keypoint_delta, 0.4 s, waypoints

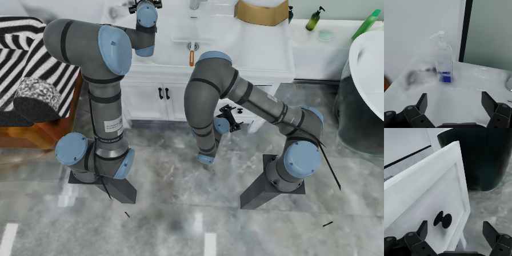R 267 1363 673, 76 42 50, 42 26 -87, 88. L -210 930 1024, -17 56 81, 97 -3 22, 87. Camera 1120, 1 92 40, 100 -1 0

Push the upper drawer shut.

R504499584500498501500499501 L452535596501485510493487507
